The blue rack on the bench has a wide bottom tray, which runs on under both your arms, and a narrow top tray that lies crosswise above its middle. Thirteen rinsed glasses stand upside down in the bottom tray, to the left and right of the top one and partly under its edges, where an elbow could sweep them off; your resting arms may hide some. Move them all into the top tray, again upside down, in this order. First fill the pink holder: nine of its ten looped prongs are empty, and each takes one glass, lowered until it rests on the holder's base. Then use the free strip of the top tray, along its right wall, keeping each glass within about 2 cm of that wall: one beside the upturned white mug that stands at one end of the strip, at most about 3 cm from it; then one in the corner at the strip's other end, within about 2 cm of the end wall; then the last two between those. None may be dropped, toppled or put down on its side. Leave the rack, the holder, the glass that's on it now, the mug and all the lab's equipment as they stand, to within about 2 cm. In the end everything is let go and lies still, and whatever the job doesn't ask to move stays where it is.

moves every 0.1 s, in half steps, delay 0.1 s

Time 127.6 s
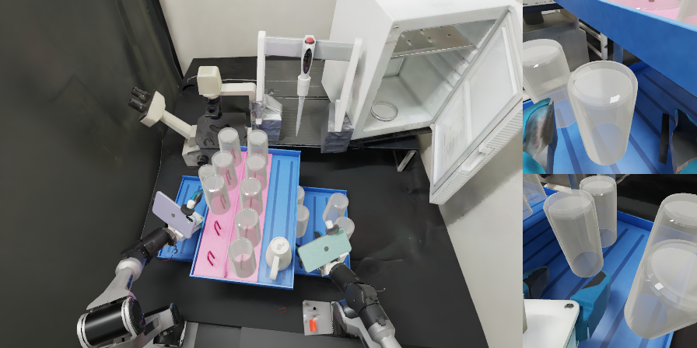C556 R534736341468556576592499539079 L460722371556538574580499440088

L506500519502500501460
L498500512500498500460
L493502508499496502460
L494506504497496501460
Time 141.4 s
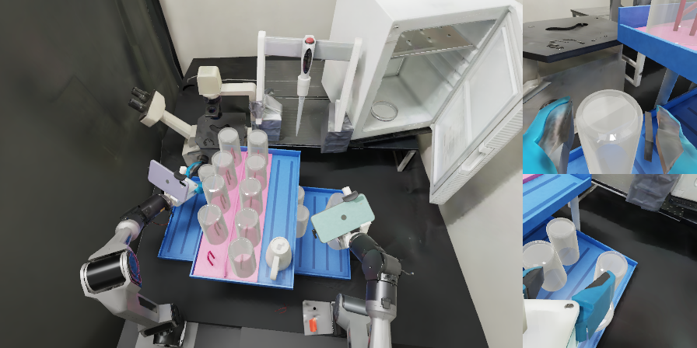C556 R555708352490562578595484526094 L451716398554532578582500443058

R541500535507530517500 L505506497497500501460
R525504521504516508500 L511478499501500496490
R511502512503508505500 L515450499507500492490
R504498506 L507444498505494491490
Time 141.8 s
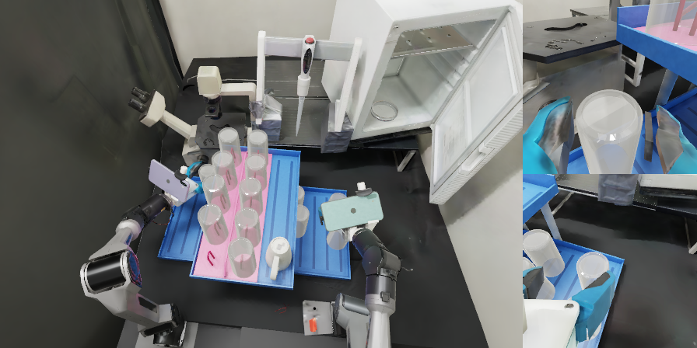C556 R560708356496560580599490513094 L452716398554532578583499444058

R503498503 L497442495504490493490
R503498503 L477442492504480495490
R501498503 L462446487501472496490
L448438472504458495490
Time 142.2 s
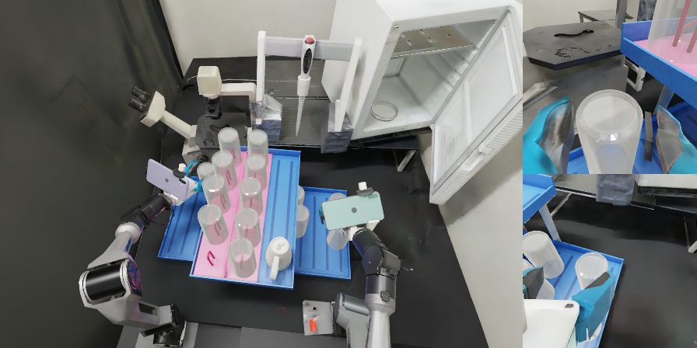C556 R560708356496560580599490513094 L449711397547532582587497451058

L442426460506448496490
L447400432510446495490
L454378411513448498490
L466362387515462499490
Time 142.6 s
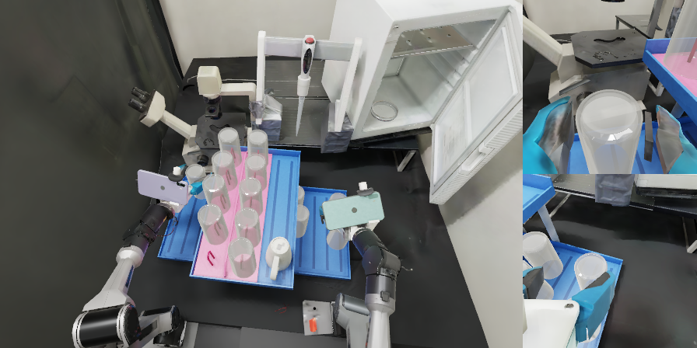C556 R560708356496560580599490512094 L441700387521531593598499479058

L473360371513474498490
L479368360509492499490
L486376352504504501490
L502374349504516501490
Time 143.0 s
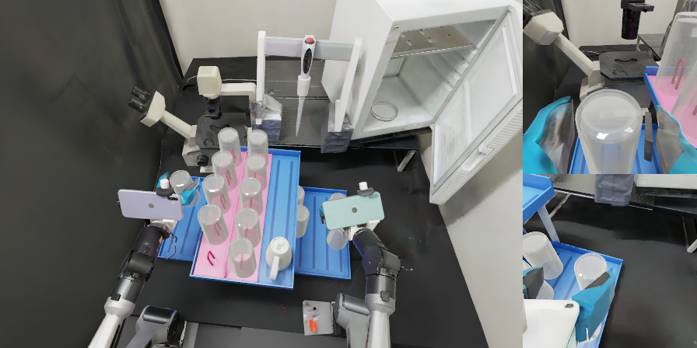C556 R560708356496560580599490512094 L437683365510530595600498490058

L508364349510522501490
L511366354512528502490
L516374358514534503490
L531382363514540503490
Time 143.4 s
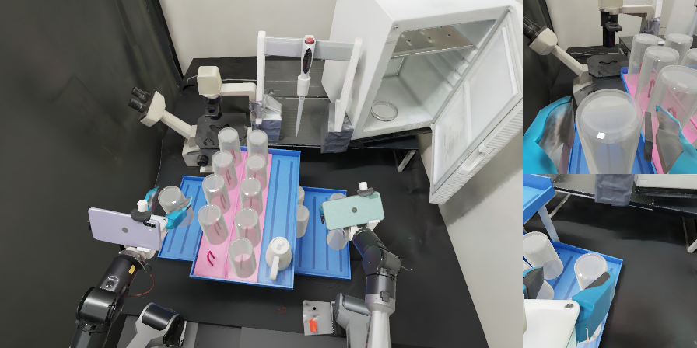C556 R560708356496560580599490512094 L439665341524529593597498476057

L547390366514546503490
L572402379515554501490
L587410390516558497490
L593430417512552496490
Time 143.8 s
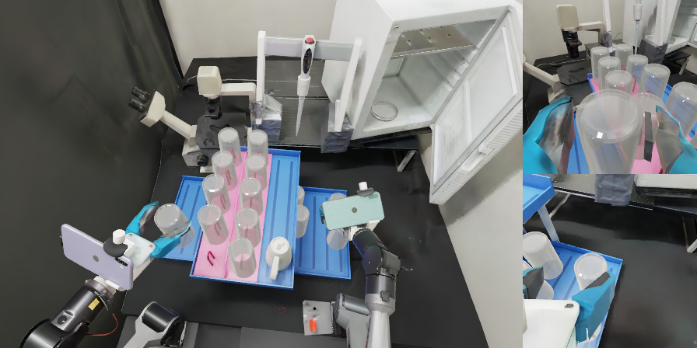C556 R560708356496560580599490512094 L450653321549527583586500449057

L592446438508546494490
L578468463503534497490
L564482479501526498490
L535482490503514499490
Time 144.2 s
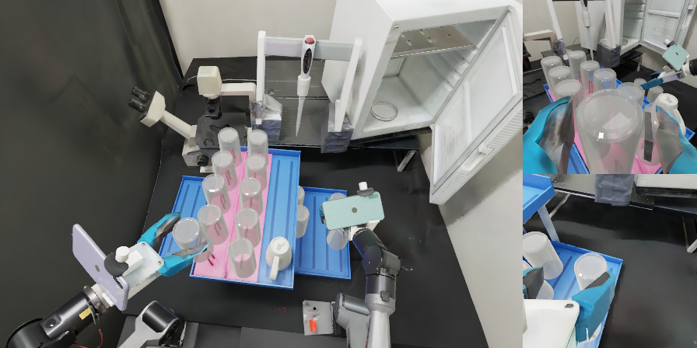C556 R560708356496560580599490512094 L463650313567528569572498431057

L515476499507506498490
L503472503508502496490
L500470506510500495490
L500470506508498494490
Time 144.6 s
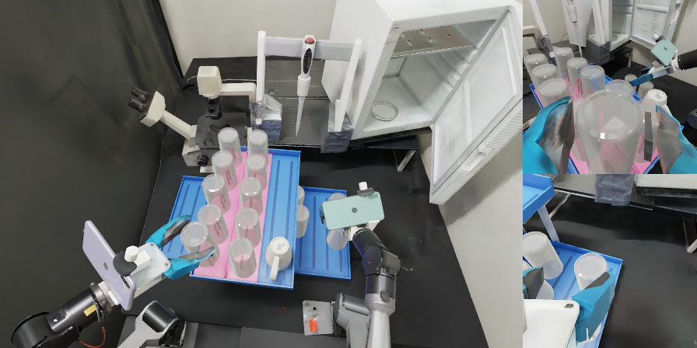C556 R560708356496560580599490512094 L466651311569530566569498428057

L497468509508496494490
L497470509508498494490
L497474508508498496490
L498484506505498497490
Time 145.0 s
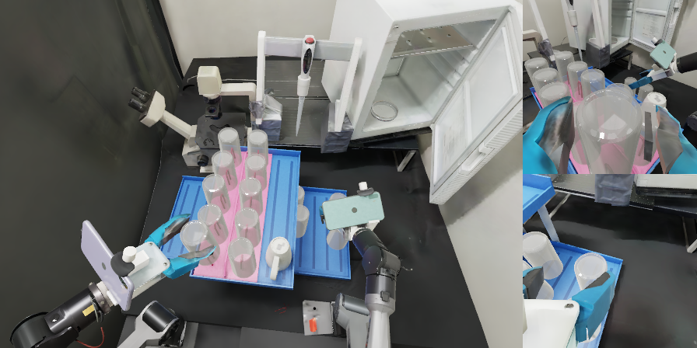C556 R560708356496560580599490512094 L465648312569527567570499428057

L499494504
hold
hold
hold
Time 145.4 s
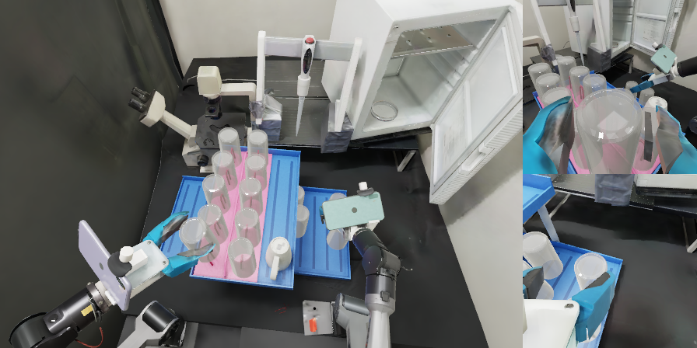C556 R560708356496560580599490512094 L465648312569526568570500429057

R507506511501506504500 L501516498497500503490
R512514521502510507500 L501532498496502507490
R523530539502518513500 L503564499493502508490
R529544554501524517500 L505594497491502509490
R522548554499520515500 L503600497491502508490
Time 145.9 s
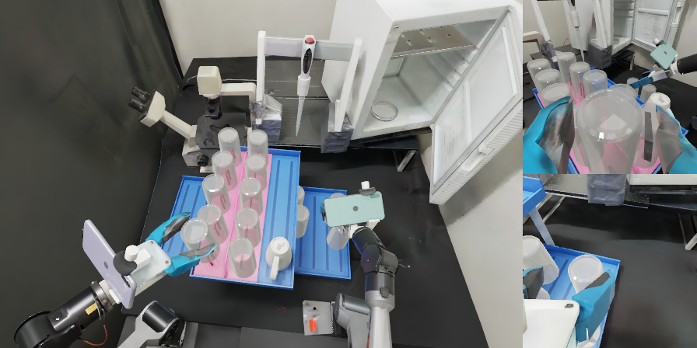C556 R563712361500559581600495504094 L466655313568530567570500429057

R513544551501516511500 L502588494496502507490
R506536538501508503500 L500564494
R503530528 L500550494
R503518516500502500460 L500538494
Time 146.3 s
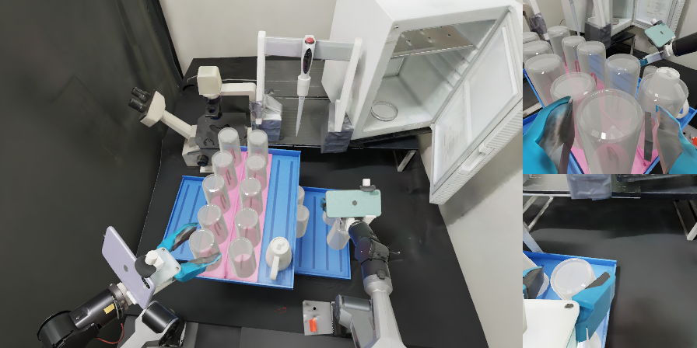C556 R564718367503558581600499498094 L466668313567535566570501428057

R502510507500502500460 L500532494501500498490
R499506502497500501460 L500520494499500497517
R499506502497500501460 L500514494498500499517
R500506500497500501460 L498514493497500501514
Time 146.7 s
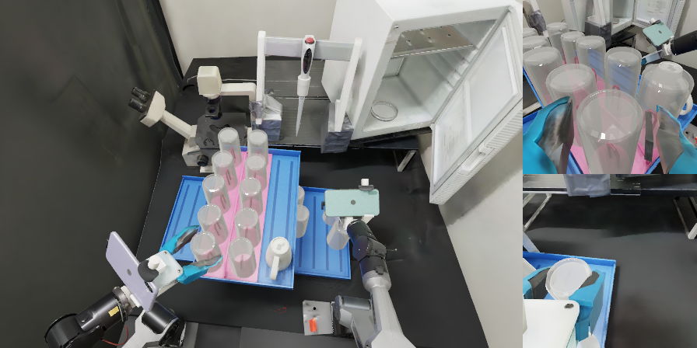C556 R564720368503559581600499497056 L466669314568531567570501429071

R499506502497500501460 L499522491
R499504502498500499460 L497526489494502504500
L497526489494502504500
L499526491494502504500
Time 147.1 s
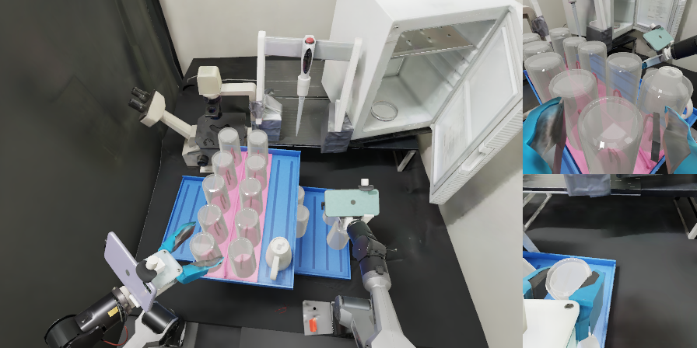C556 R564720368503559581600499497056 L466668314567530567570501429072

L500526494492502504500
L499522496494500504500
R504466506504500499490 L499514497
R511432510511500499490 L498506499
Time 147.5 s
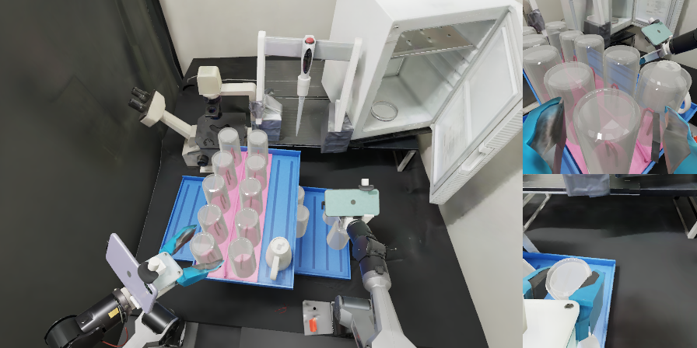C556 R564720368503559581600499497056 L466671313567534566570500429072

R495404509513496500490 L492494493
R482376509517492499490 L484486484
R458340501522486499490 L472468478499494496500
R441324489522480497490 L462452475499488491500
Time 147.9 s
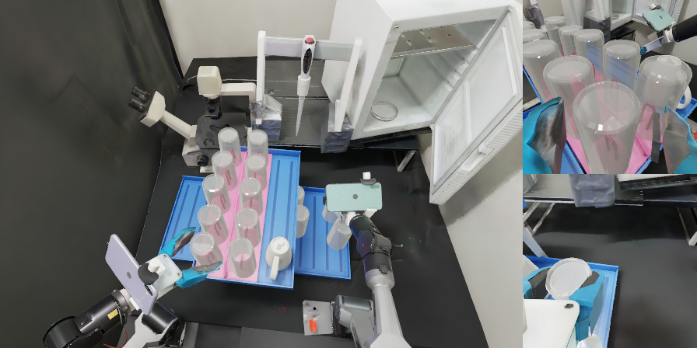C556 R562708369499558582600499502056 L464671311567535566570500429072

R427324472518478496490 L461442485499482483500
R423330458516476495490 L463440498497476478500
R420340444514474496490 L461444521494470479523
R421348434512472496490 L460446537496466482523
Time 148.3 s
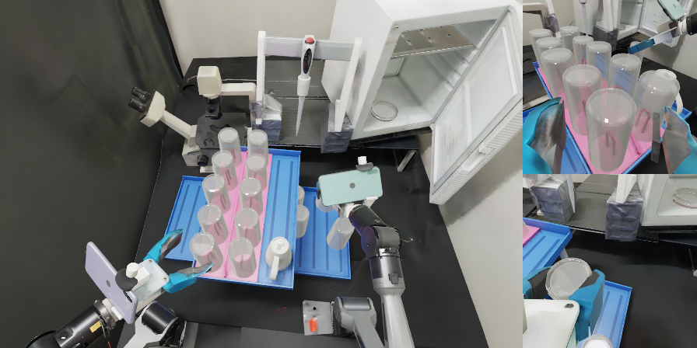C556 R549684364489554583599495516056 L459662309563529572577491436083

R410364428511468499490 L453454573497460491533
R409380425510466501490 L445462602497454501522
R400410427504460506490 L436470630497450508511
R393432429499458508490 L429474645498450512500
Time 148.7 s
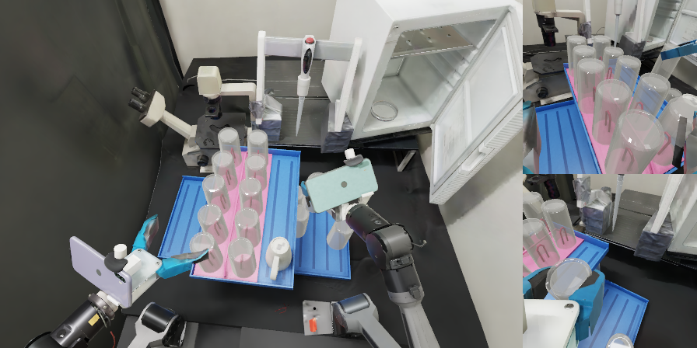C556 R533666352472552580593494536056 L451658321545531584589488456116

R387462429497454508490 L429484645497456514500
R382484429494452504490 L430490641497462514500
R411498445495462503490 L430498641495472515500
R436500458495474503490 L427504642494478517500
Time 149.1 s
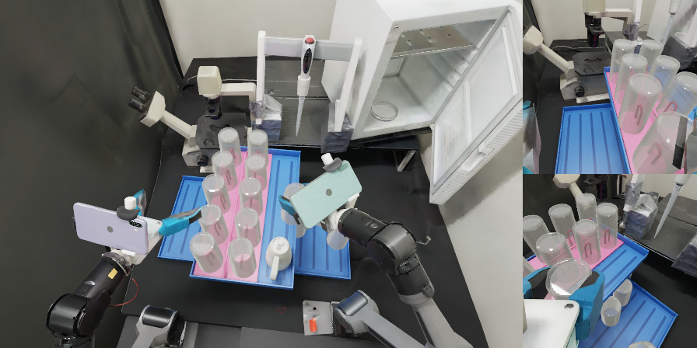C556 R516665341453557567581497559056 L440659343523539589597494478116

R464490475501484504490 L437508633495486515500
R481482487504492506490 L450506618494494511500
R492478497506498506490 L464500589498496506500
R494478500506498506490 L469494568
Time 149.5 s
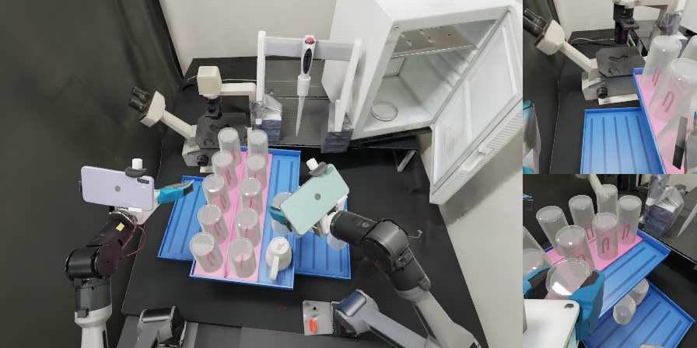C556 R512667338449559563577499563056 L432664362514547587599499484116

R495478503507498504490 L482490540
R493478502507498504490 L490484524
R495480503505500504490 L493482515
R497482503505500504490 L494482513
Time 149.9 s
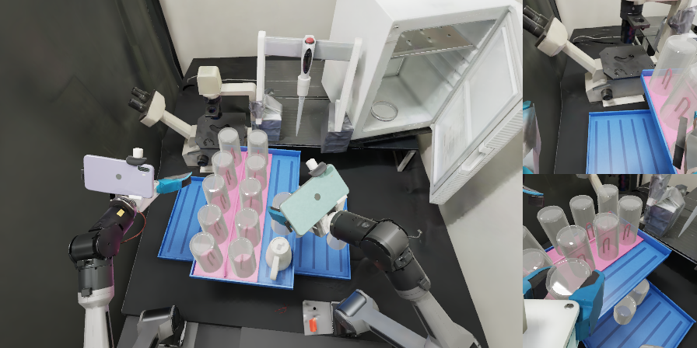C556 R512667337449559563577499564056 L431665366514547587599499484116

R499484504 L494484513
R499488504 L494484513
R499492502 L494488511
R501496503 L496492505
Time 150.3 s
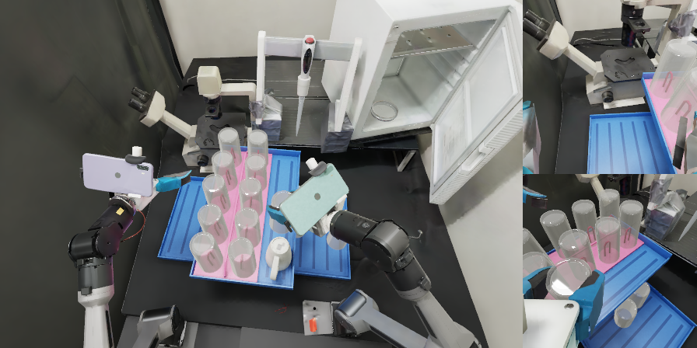C556 R511665338448557563577499564056 L430663367514546588599500485116

L497496501
hold
hold
hold
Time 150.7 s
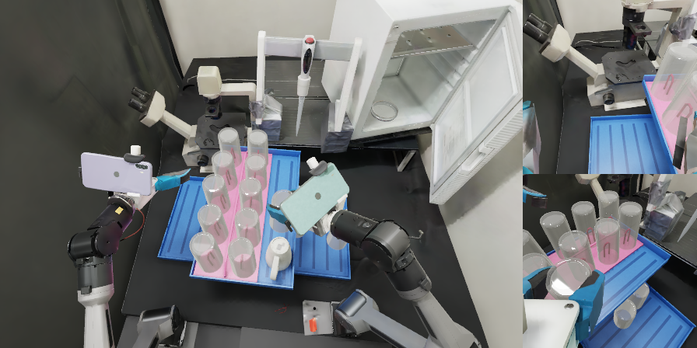C556 R511665338448557564577499564056 L430663367514545588599500485116

hold
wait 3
R494512494498496499490
R491524491499494497490
R487542487498492493490
